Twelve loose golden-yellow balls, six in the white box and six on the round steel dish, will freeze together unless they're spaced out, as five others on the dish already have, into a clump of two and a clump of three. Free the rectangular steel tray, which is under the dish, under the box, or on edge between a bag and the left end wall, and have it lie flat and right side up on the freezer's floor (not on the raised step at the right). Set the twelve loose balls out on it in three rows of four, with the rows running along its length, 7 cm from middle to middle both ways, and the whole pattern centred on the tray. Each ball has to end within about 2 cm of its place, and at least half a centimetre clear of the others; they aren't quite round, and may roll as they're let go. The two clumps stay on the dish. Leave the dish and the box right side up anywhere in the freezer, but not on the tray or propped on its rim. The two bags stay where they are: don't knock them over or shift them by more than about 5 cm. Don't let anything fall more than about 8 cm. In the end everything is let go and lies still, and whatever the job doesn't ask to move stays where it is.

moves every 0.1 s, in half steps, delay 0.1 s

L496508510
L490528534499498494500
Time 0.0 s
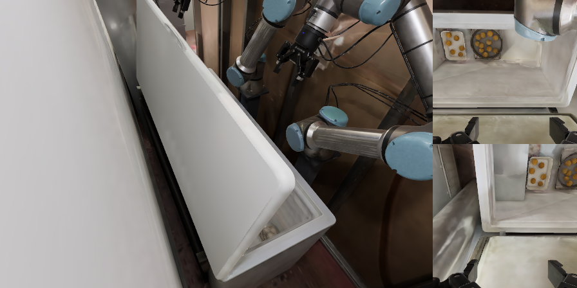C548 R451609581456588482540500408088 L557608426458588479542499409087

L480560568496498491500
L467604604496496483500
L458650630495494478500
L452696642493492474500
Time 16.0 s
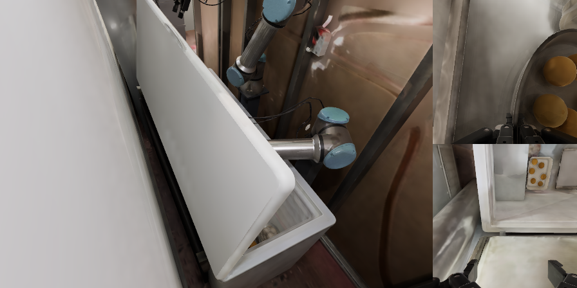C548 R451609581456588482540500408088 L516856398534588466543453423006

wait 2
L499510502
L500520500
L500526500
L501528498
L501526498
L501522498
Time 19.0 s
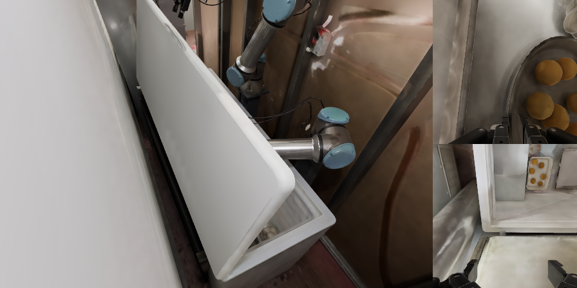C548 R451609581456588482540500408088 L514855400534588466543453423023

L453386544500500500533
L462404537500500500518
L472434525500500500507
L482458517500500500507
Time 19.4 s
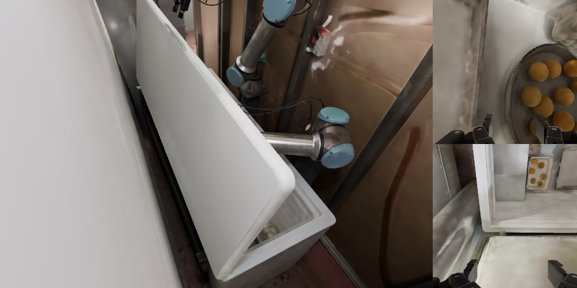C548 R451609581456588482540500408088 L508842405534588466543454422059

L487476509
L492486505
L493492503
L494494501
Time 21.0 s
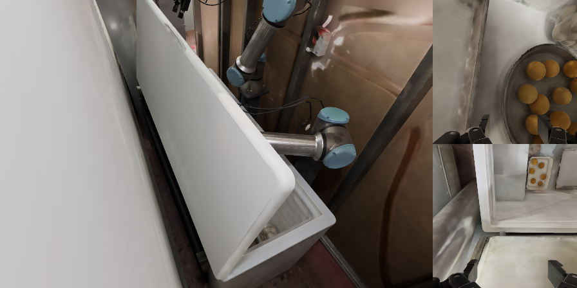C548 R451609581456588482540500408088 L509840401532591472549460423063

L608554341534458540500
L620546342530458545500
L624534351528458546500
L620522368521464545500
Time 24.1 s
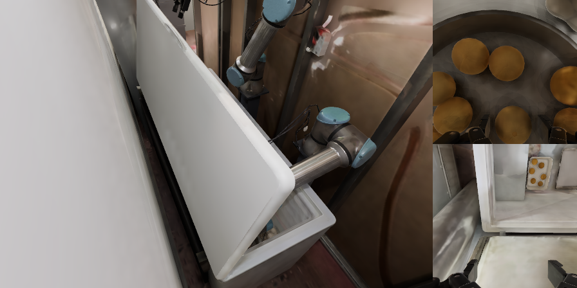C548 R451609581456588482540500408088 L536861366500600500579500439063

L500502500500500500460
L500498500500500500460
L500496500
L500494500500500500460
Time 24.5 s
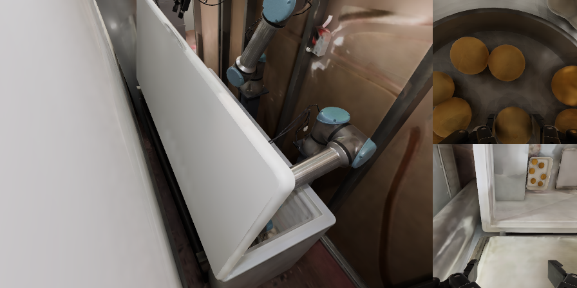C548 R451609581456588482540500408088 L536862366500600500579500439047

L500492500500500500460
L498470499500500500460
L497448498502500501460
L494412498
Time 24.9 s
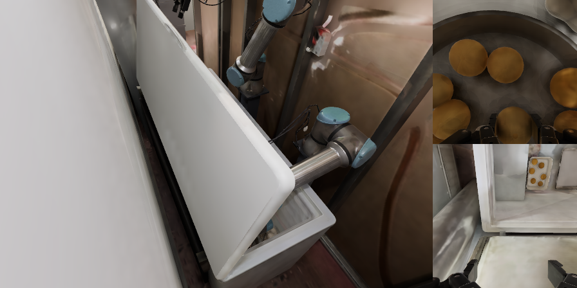C548 R451609581456588482540500408088 L537861366501600500579499439044

L494386498
L494386498
L496394500
L496424500
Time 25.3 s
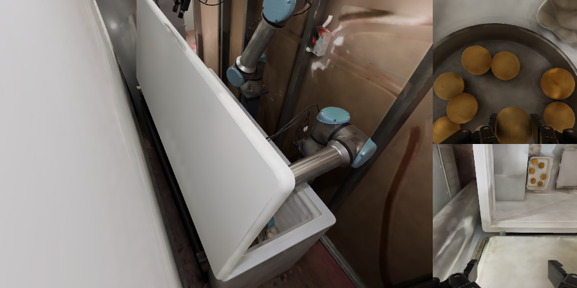C548 R451609581456588482540500408088 L537850366501600500579500439044

L496450500
L496470500
L496482500
L494488498
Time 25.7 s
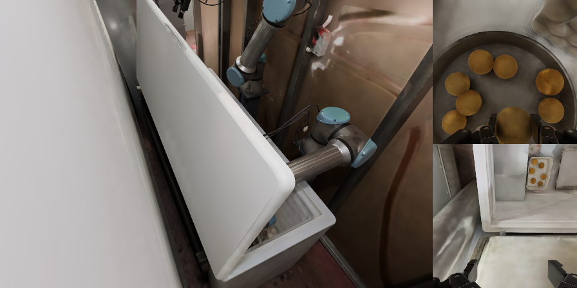C548 R451609581456588482540500408088 L537843366501600500579500439044

L496492500
L496496500
hold
hold
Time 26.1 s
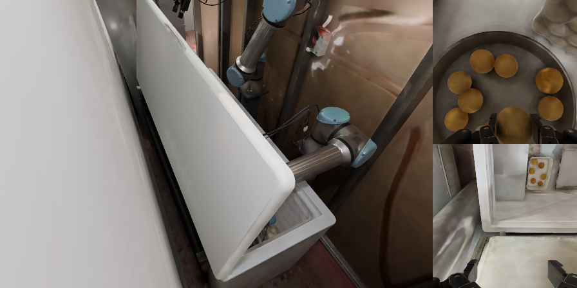C548 R451609581456588482540500408088 L536842366500600500579500439044

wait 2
R497506501
R488524500501498498500
R474552500502496494500
R457590496501494491500 L504502500
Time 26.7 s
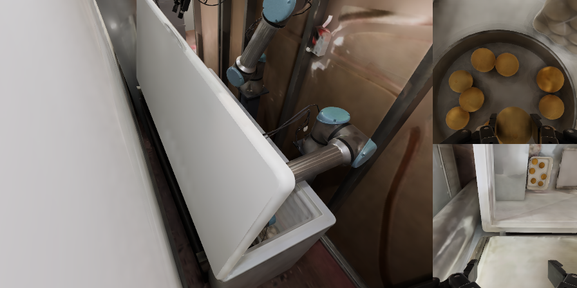C548 R451610581456588482540501408088 L536842366500600500579500439044

R443628489503492488500 L504502500
R431666477505490484500 L504502500
R425700462506488483500
R426730441508488479500
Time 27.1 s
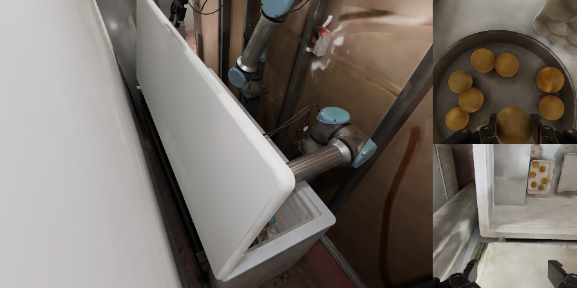C548 R444624580461590481543500410088 L536842366500600500579500439044

R445686448507490485500
R454702430508490484500
R467720415511488483500
R481748393514486483500
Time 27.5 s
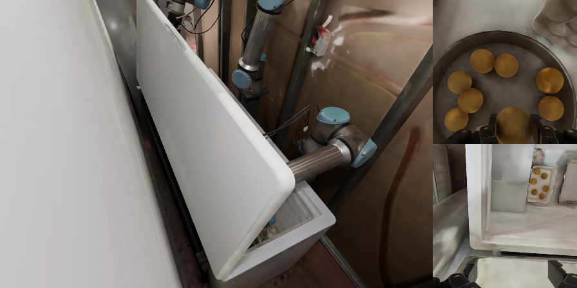C548 R436648574469593483547499412088 L536842366500600500579500439044

R492700409511488486500
R509708397513488487500
R532712387514488485500
R552724374516486486500
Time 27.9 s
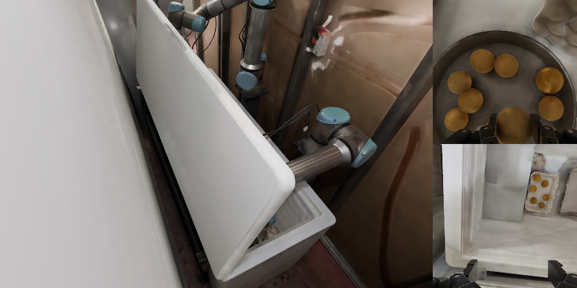C548 R435675562475596486551501414088 L536842366500600500579500439044

R548676398514490490500
R565672399514490490500
R579660403515490491500
R592658404515490491500
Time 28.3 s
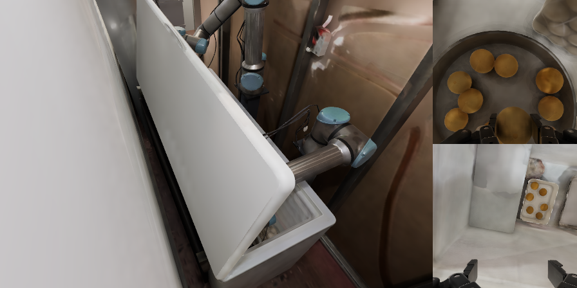C548 R440698549481598491556503417088 L536842366500600500579500439044

R599648409516488494500
R597626422515490495500
R585600438512492496500
R566572457509494496500
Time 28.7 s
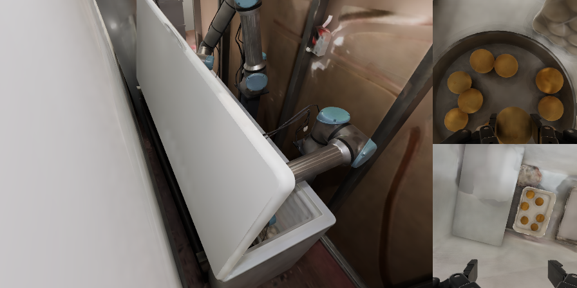C548 R451716538484599496559507420088 L536842366500600500579500439044

R544546471506496499500
R527526484
R514514493
R507506497
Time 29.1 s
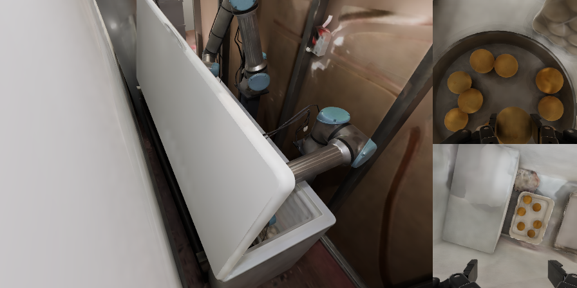C548 R457722534485599499561508421088 L536842366500600500579500439044

R504504498
hold
hold
hold
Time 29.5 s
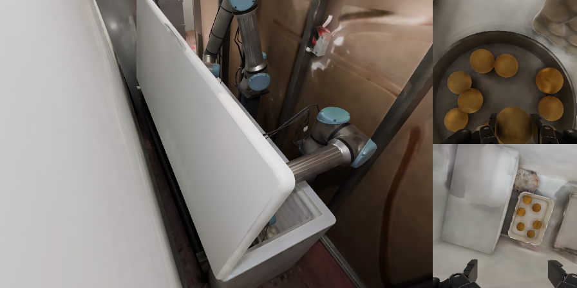C548 R458723533485599499561509421088 L536842366500600500579500439044

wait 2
R497504501
R490516496501498498500
R479534489502498497500
R466560478503496495500
R457590468504494493500
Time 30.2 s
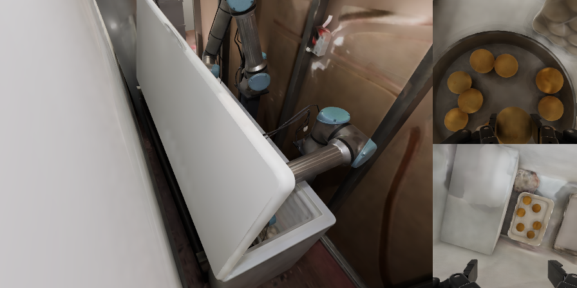C548 R457725533486599499562508422088 L536842366500600500579500439044

R450622456506492490500
R449656446509490489500
R454690438509488489500
R469722430512486489500
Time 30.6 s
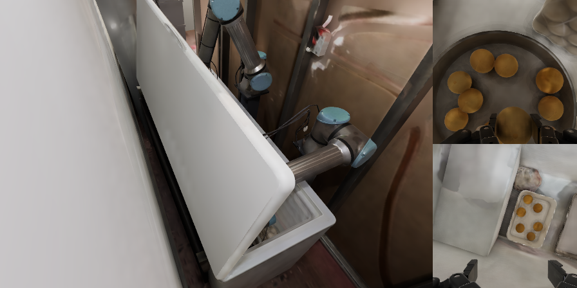C548 R452738528489599501564508424088 L536842366500600500579500439044

R486750425512486489500
R497700441511488490500
R516716441511488490500
R537734445511488490500
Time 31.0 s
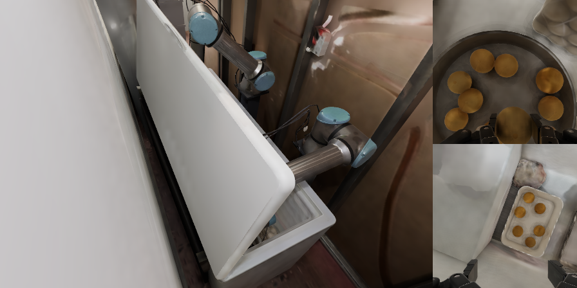C548 R449765520494600506569508428088 L536842366500600500579500439044

R562762444511486490500
R556712457510490492500
R578722464510488492500
R597726471512488493500
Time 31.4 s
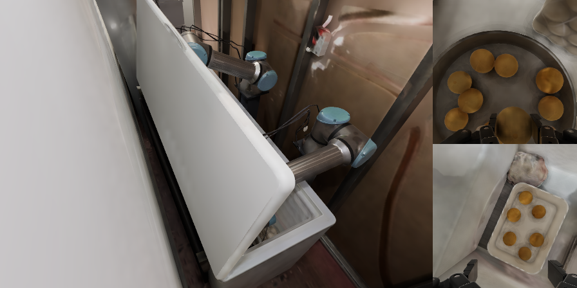C548 R454793513497599510573509432088 L536842366500600500579500439044

R617738477512488493500
R597686486510490495500
R607680492510490495500
R609666501509490496500
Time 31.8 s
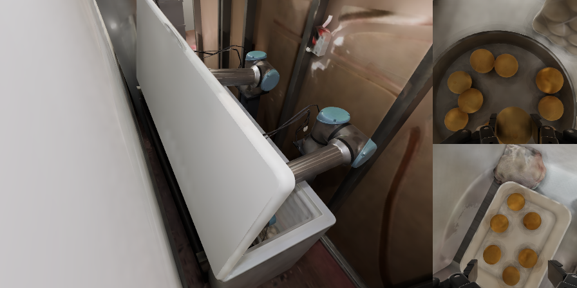C548 R466819510500599514576510436088 L536842366500600500579500439044

R610656506509492496500
R602638508508492495500
R580604508507494497500
R554568508
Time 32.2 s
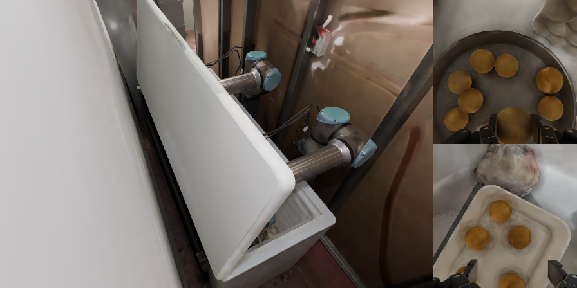C548 R478838511501598518579511439088 L536842366500600500579500439044

R532538506
R515520502
R506510502
R503504499
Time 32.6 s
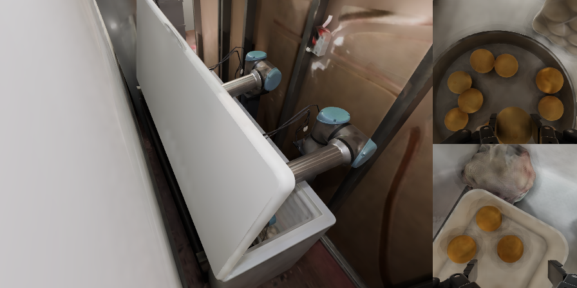C548 R484844511501598520580511440088 L536842366500600500579500439044

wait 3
L493500507500506500490
L472504529500522500490
L440508564500546500490
L407514604500574500490
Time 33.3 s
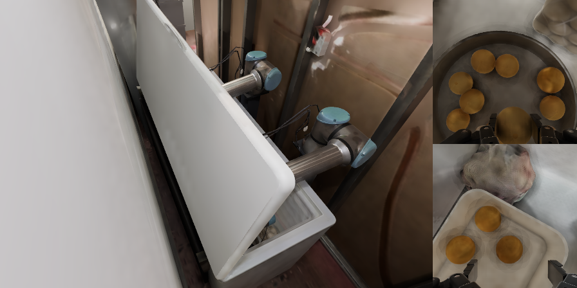C548 R484844511501598520580511440088 L535842367500600500577500437044

L382522648498600499490
L368528688498622499490
L366530721498638499490
L400524678500608500490
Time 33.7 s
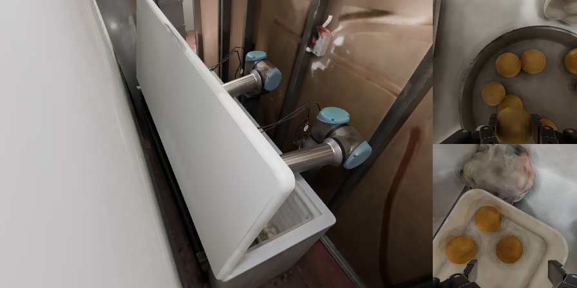C548 R484844511501598520580511440088 L521844382500600500549500413044

L412524690500612500490
L424524693500610500490
L433524702501610498490
L446522689499602497490
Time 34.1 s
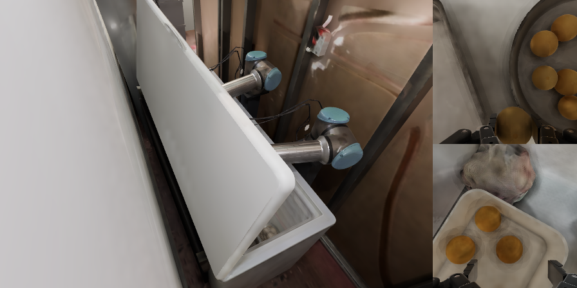C548 R484844511501598520580511440088 L508847406499600500502500400044

L462518652499580497490
L480514601498554499490
L491510558500532500490
L499508531500516500490
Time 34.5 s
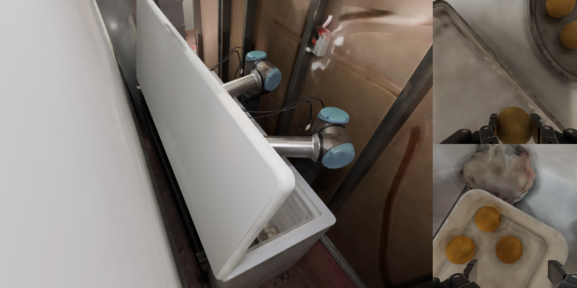C548 R484844511501598520580511440088 L502849425500600500467500406044

L503506514500508500490
L503504507
L503504502
L504504500
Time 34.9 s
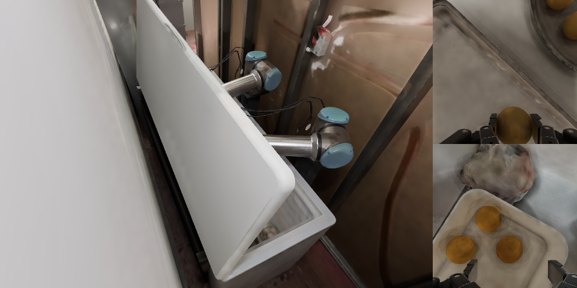C548 R484844511501598520580511440088 L502849428500600500462500407044

L503502499
hold
hold
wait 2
R501510506500500500476
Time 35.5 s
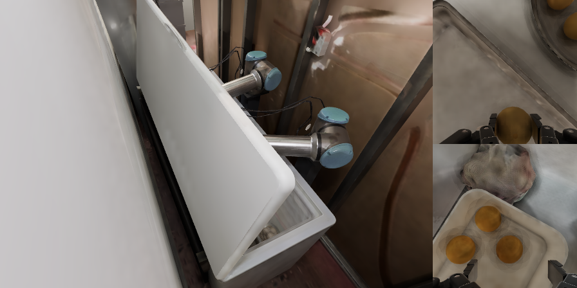C548 R484844511501598520580511440088 L503849428500600500462500408044

R504518512500500500476
R503528514500500500476
R506536513
R506540513500500500483
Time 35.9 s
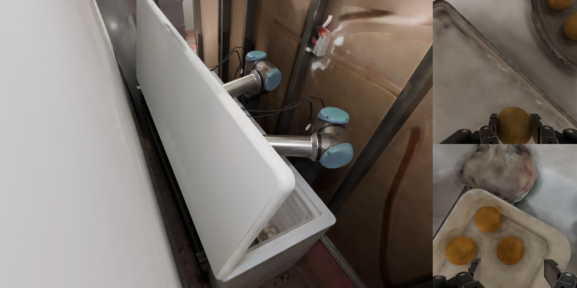C548 R484846512501598520580511440072 L503849428500600500462500408044

R504542512
R504544512 L500510500
R504544509 L500520500
R504546509 L500530500
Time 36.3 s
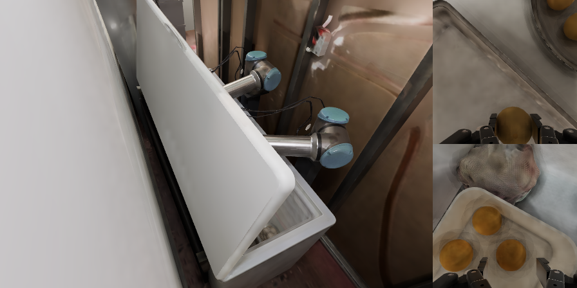C548 R484850513501598520579511440063 L502850428500600500462500408044

R504546509 L503540499
R504544509 L503544499
R505542510 L503546499
R504536509 L503544499
